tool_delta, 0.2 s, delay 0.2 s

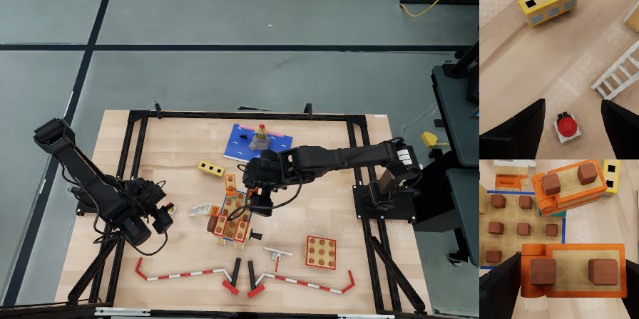R 41 821 290, -46 88 12, 22 -1 98, 63. L -246 920 276, 50 76 41, 63 1 -78, 42. Camera 1034, 0 91 42, 100 0 0

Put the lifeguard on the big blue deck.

R498499507500501501459 L494498506500501498499
